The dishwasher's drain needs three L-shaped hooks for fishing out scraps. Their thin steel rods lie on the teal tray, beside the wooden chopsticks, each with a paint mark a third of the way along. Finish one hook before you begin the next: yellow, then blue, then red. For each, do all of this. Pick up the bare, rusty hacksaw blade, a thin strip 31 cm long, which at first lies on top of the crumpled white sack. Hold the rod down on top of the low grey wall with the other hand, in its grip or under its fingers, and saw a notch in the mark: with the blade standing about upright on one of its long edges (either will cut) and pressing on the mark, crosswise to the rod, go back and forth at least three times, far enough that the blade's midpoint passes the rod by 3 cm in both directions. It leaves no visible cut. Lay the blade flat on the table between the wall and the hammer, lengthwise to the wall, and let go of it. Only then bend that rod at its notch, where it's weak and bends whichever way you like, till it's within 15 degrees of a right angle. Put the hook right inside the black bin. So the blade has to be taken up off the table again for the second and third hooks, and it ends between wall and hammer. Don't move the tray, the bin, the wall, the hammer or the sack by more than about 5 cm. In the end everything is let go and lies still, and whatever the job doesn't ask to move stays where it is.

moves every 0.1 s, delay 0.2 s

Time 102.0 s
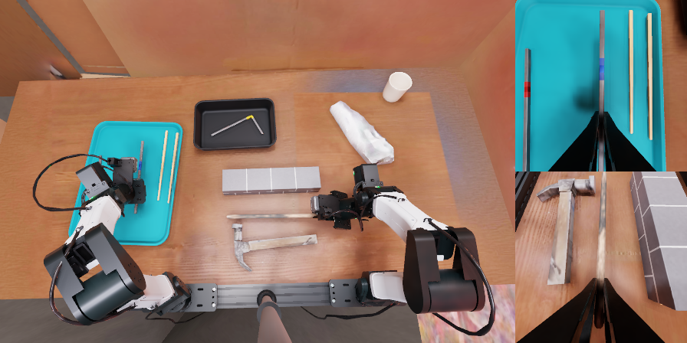C570 R535719302434575500498499600011 L403717324498586551600502502007

R500468511493513509490 L537485505501513502494
R500472510492513509490 L537490503500512501494
R501473510492514509490 L539492502499512501494
R501475510492513509490 L538495500498511501494
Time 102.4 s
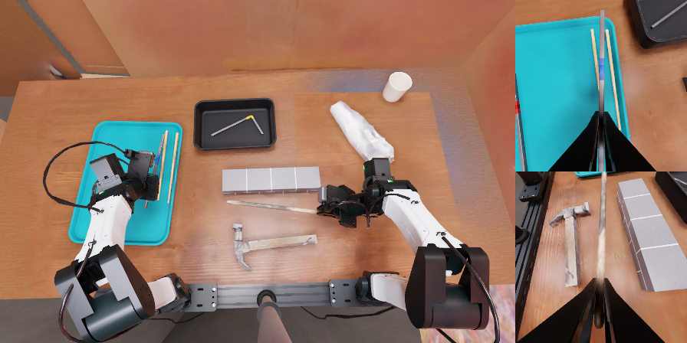C570 R537710302430571500510510599011 L417710326505585553599503486007

R501476510492513510490 L538496500498511501494
R501477510492513510490 L538497500498511502494
R501478509493513510490 L535498500498509502494
R501479509493513510490 L536497501499509502494
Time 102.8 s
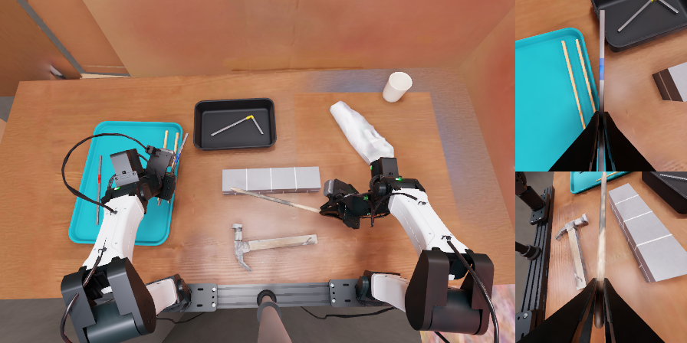C570 R538706301426567501522523595011 L431707326513585550596502471007

R501480509492514511490 L536497501499508502494
R501482509492513511490 L534498501498508502494
R501483509492513511490 L535498502498508502494
R501484508491513511490 L536498504499508502494
